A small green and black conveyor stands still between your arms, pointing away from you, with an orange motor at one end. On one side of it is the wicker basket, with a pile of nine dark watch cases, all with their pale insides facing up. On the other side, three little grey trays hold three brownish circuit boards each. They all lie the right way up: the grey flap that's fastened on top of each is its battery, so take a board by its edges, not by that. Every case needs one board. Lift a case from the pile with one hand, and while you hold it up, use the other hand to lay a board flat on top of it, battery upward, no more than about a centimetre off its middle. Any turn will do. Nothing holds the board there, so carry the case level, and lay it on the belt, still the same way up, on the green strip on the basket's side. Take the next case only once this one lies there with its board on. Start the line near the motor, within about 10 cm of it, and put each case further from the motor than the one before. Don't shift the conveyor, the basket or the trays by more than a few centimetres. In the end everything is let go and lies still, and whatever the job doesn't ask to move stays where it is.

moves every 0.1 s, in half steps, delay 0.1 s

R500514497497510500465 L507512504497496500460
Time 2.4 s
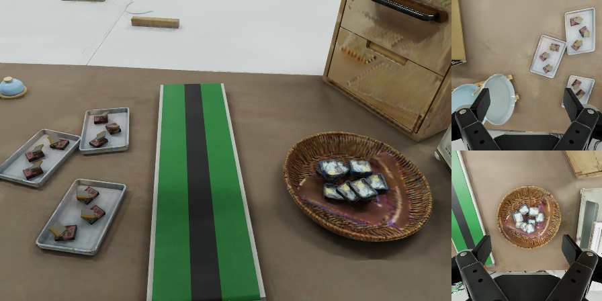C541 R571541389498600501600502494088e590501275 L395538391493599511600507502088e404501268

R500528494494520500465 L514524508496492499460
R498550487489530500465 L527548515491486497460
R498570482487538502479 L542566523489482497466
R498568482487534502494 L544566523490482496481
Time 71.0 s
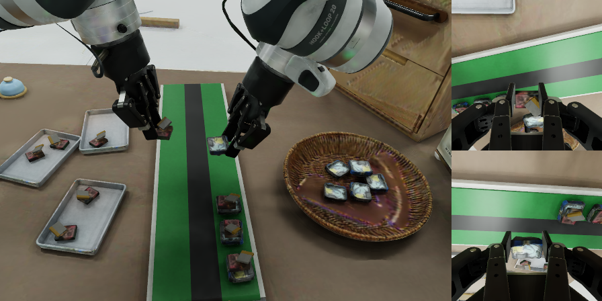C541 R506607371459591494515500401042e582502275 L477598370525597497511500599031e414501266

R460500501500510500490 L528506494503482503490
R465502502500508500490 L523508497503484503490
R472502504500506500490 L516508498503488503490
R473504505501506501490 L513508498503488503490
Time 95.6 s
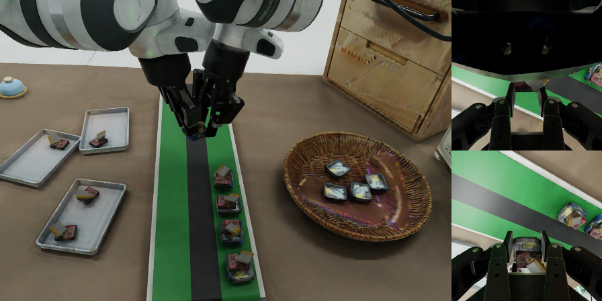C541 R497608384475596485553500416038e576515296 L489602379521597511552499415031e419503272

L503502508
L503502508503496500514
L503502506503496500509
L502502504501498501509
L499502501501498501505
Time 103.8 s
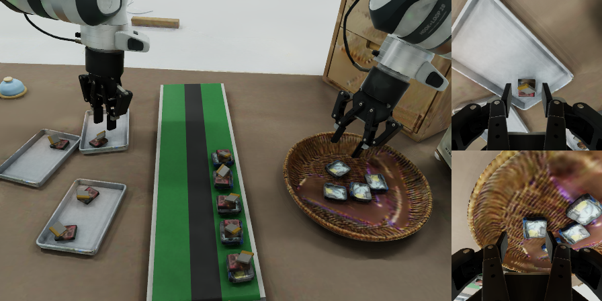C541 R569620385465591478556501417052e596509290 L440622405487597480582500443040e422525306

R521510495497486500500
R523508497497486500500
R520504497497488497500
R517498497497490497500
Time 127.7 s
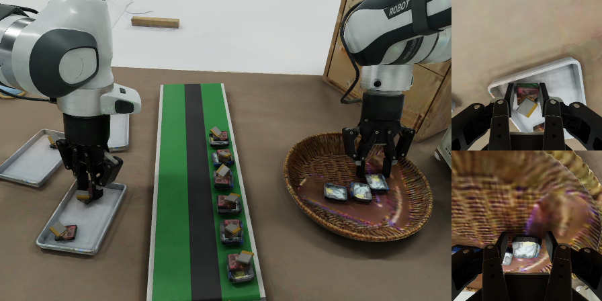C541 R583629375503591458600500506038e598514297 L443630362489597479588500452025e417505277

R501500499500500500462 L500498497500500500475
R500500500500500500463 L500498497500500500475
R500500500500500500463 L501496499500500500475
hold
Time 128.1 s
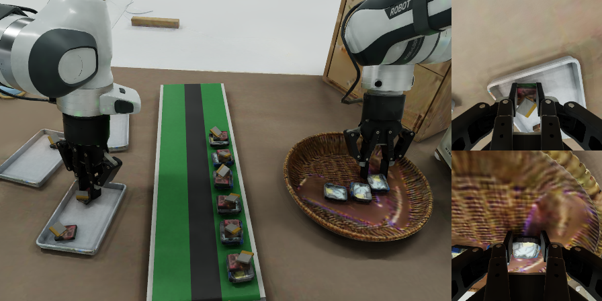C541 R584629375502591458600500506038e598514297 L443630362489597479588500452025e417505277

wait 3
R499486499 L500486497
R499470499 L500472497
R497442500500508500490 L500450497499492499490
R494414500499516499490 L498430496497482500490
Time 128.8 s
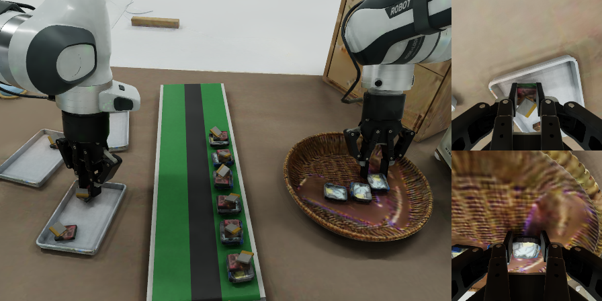C541 R584627375502591459600500506038e598513296 L443628362489597480588500452025e416504275

R479396502497530500490 L500418497497468500490
R462390505497540503490 L503412500496456499490
R439404511496546504490 L509412505496450499490
R425420518496548504490 L510416510496448499490
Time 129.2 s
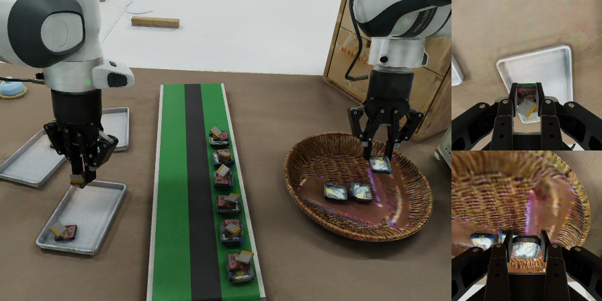C541 R581614378497592461599499489038e597511293 L442616362493598480595500469025e414502271

R411444524493548504490 L518422522494448500490
R403462527493548504490 L523428531493446499490
R396476528493548504490 L532438544493446499490
R393488534492548506490 L537448554494446497490
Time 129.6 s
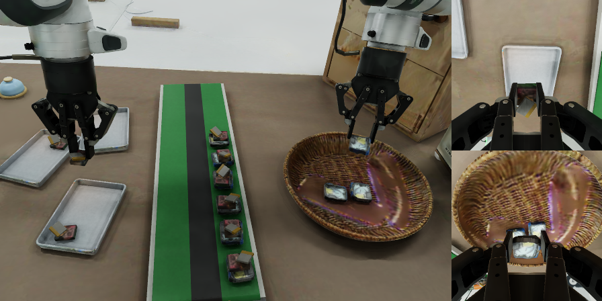C541 R571608381488592463595499467038e596510293 L444606364498598479600500492025e412501269

R421494528493534504490 L528470546493462499490
R423498535494534506490 L533486553493462499490
R416498539496538507490 L537494563492458500490
R432496534497530506490 L533498553492468500490
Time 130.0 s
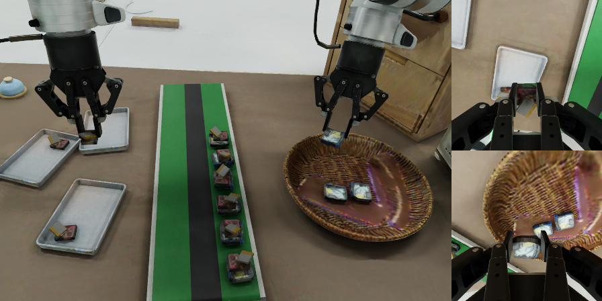C541 R558607385480592465585498447038e594512295 L449599370505598480598499518025e413502272

R422496536497532506490 L534500560492464500490
R413496539497538506490 L540502565493460499490
R429496532497530506490 L531502554493468499490
R422496533497532506490 L534502560493464499490
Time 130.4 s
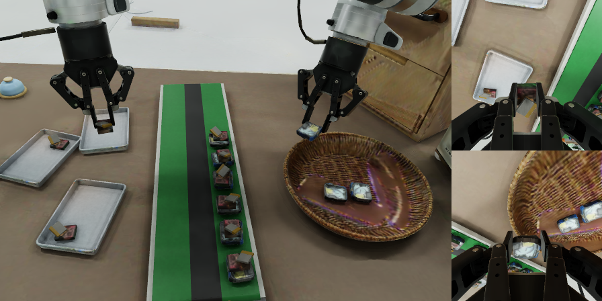C541 R550607388475592469577499436038e593513297 L452599376508598481594499533025e415504276

R415496538497538506490 L539502567493460499490
R430496530497530506490 L533502556493468499490
R423496532497532506490 L536504561493466499490
R416496536497538506490 L540504565493460499490
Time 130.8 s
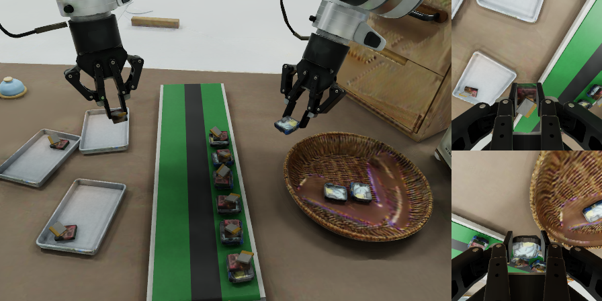C541 R541607392471592474565499424038e591514298 L456598383512598482587498549025e417507281

R432496532497530506490 L533504553494468500490
R423498532497532506490 L537506560494466500490
R416498536496538507490 L541506567494460500490
R430498530496530507490 L535506556494468500490
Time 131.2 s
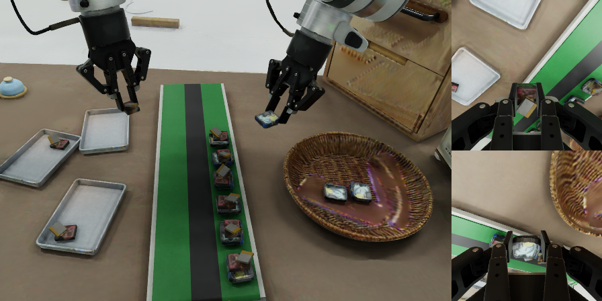C541 R531607396466592480552500414038e589514299 L460598390516597484576498565025e419509286

R424498533494532506490 L538508561494466500490
R418498538496536504490 L543508568494460500490
R433498530497530506490 L535508556496470499490
R424500533497532506490 L541508561497466500490
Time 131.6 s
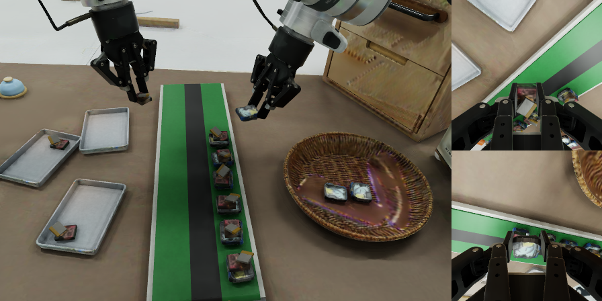C541 R520607401462592487535501406038e585516300 L465597398520597487561498579025e421513291

R419500536496538504490 L548510565496460502490
R436500530496530504490 L541510556499468501490
R429500532496530504490 L547512558499468501490
R430500533496532504490 L548512560499466501490
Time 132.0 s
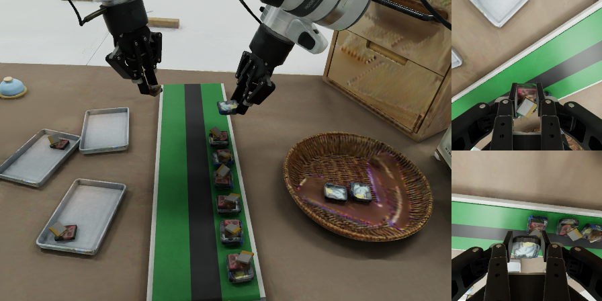C541 R511607404461592493519501402038e582517301 L469597403522597490546499589025e423516295

R436500533496530504490 L545512557499468501490
R439502530496528504490 L547514553500470500490
R444502527496526504490 L546516547500474500490
R451502525497522503490 L545516540501476501490
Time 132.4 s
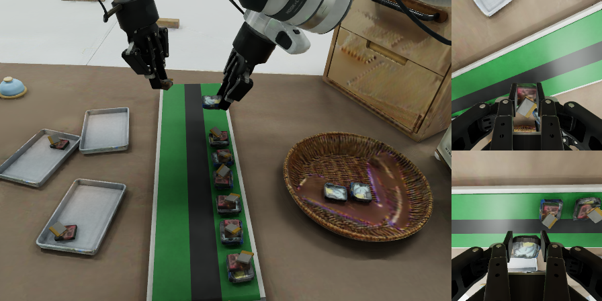C541 R504607407459591499506501400038e579519302 L473596408523597492533500594025e425519298

R458504524497520503490 L541516536501480501490
R465504519497516503490 L536516532501482501490
R472504518497512503490 L530516529501488501490
R475504515499512501490 L529516525500488500490
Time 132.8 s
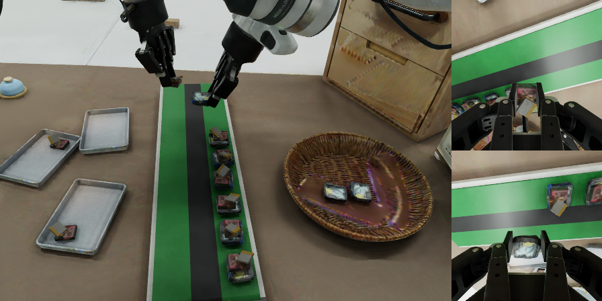C541 R498607410458591503496501400038e577520303 L478597411524597495522500597025e427521299

R475504515497514500490 L530516520500486500490
R472504515497514500490 L532516519501484501490
R472504515497514500490 L532518516501484501490
R478506512497510500490 L527516515501490501490
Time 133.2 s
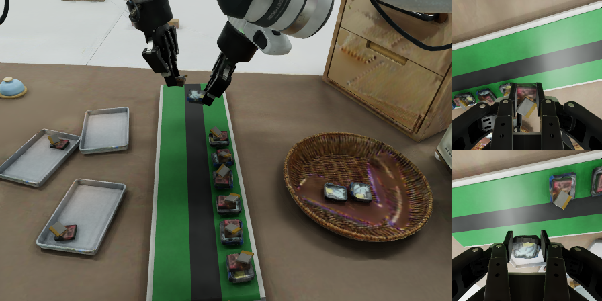C541 R496606411458591505490501401038e576520303 L480597411524597496516500599025e427521299

R485508510497506500490 L520518514501494501490
R489508509 L515518514
R492506509 L512518514
R492506509 L510518512
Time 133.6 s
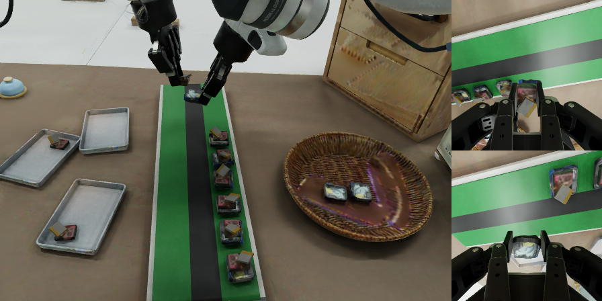C541 R495606411458591506487500401038e575521303 L481596412524597497513500599025e428521299

R490506507 L512518511
R492506506 L512516511
R493504502 L510510510
L506504508
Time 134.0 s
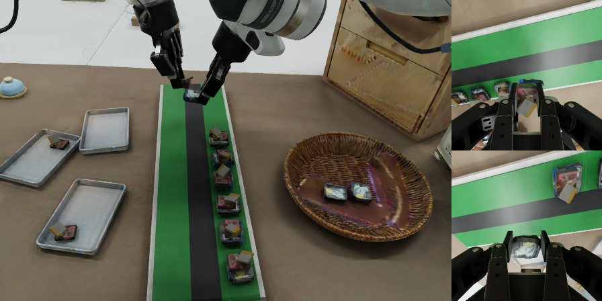C541 R494607413459591506486501401038e574521304 L482599412524597497513499599025e429522300

L503498506
R501496496 L500496503
R503496494 L497496500
R501498493 L497498497
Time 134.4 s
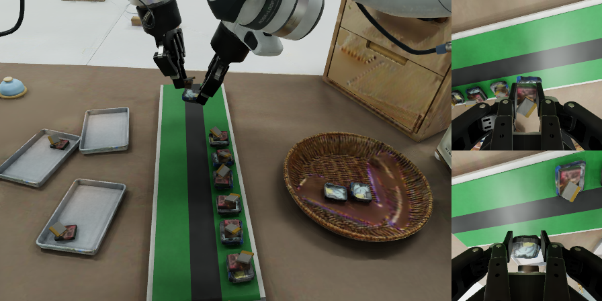C541 R494607413459591506486501401038e573522304 L483599414524597498513499599025e430523301

R501498493 L498500496
R501498496 L500500494
R501498496 L500500494
L498500496
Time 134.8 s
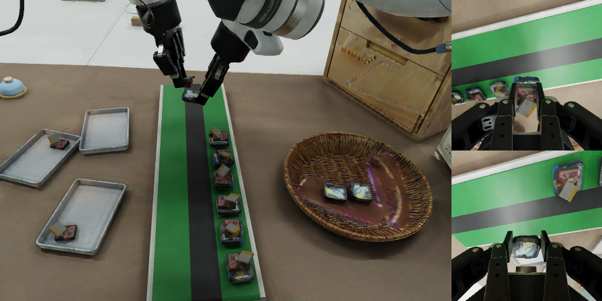C541 R494607412458591505486500401038e573522304 L483599414524597498512499599025e430523301

L498500496
L500500494
L510502493
L521504492
L527514492
L531524494
L523526497
L514524502
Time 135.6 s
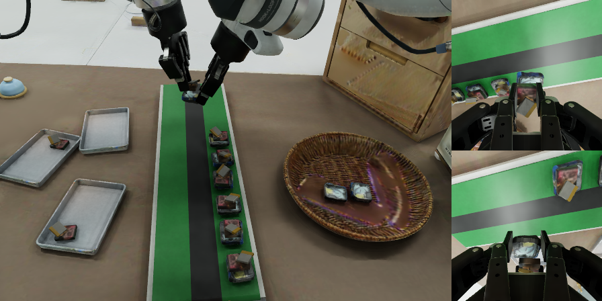C541 R494607412458591505486500401038e573522304 L486601412523597497513500599025e431524301

L507514507
L505506510
L505502510
L505502510
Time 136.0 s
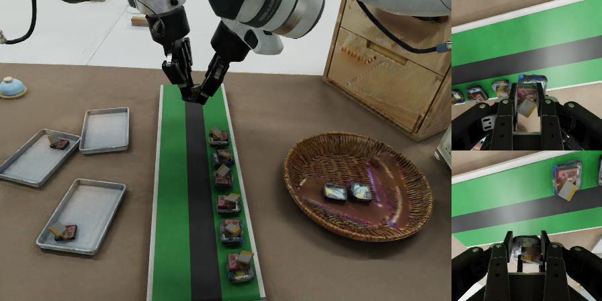C541 R494607412458591505486500401038e573522304 L487603411523597496513501599025e432525301

L505502510
L505502510
L504502507501500499514
L504502504501500499509
L503502503501500499509
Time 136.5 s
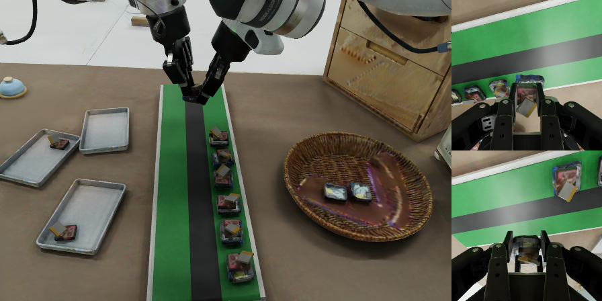C541 R494607412458591505486500401038e574522304 L487603412523597497513500599027e432525301

hold
hold
hold
hold
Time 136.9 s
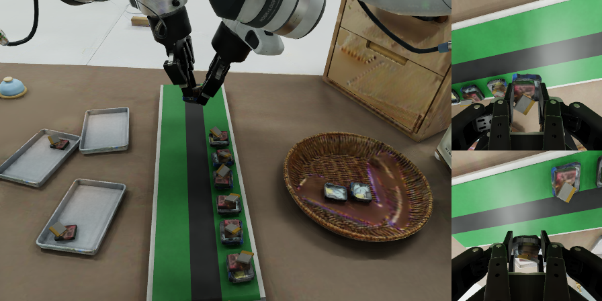C541 R494607412459591505487499401038e574522304 L488603413524597498513499599034e432525301

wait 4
L490488499
L482476499
R510502501501492501490 L460468478499500504500
R521502501501484501490 L442462459500498508500
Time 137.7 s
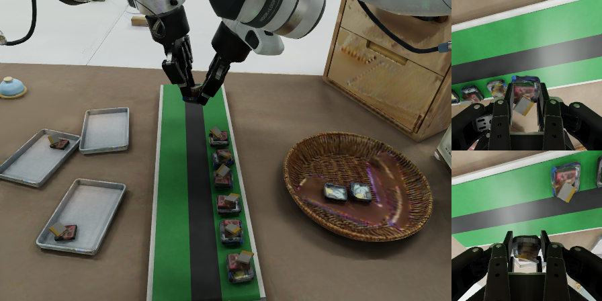C541 R494607412458591505488500401038e574522304 L486602414524597498512499599034e431524300

R525504499500484500490 L439464448499498510500
R540514496499482499490 L433478425500496514500
R548524493497482500490 L430492411500496517500
R555532491497480500490 L431502404501494520500
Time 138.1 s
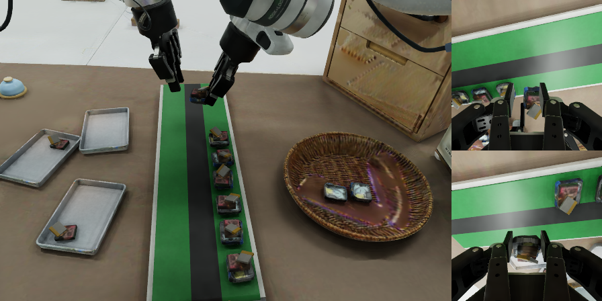C541 R500608412458591503496501400038e576522304 L479599408522598498510500600034e428518295

R546544492497480500490 L432508397502492521500
R532554492497480500490 L432512394503490523500
R518558492497482500490 L434512393503490523500
R504558496499486501490 L434512393503492520500
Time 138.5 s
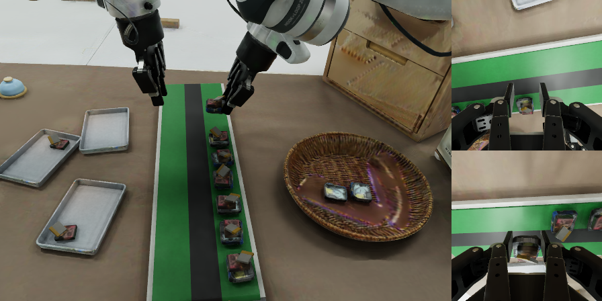C541 R507615411459591498506501400038e579522305 L472601396513599499505501600034e424511285

R497554500499492501490 L432512394503492520500
R494550506 L431512399503492520500
R493540510 L431512399503490520500
R492532514 L432510400503490520500
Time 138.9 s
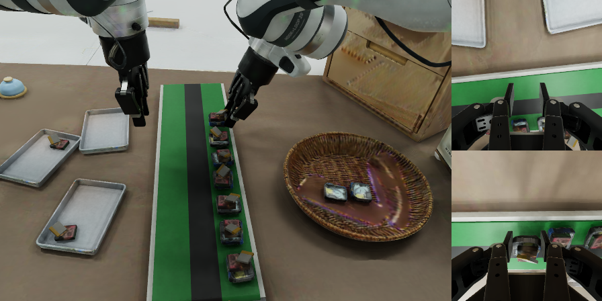C541 R508621409459591495509499400038e579524307 L464604383505600499501501600034e420505276

R492526514 L435510403505492518500
R491518516 L437510404505492518500
R492514514 L437510404505492518500
R490510513 L438510405503492517500
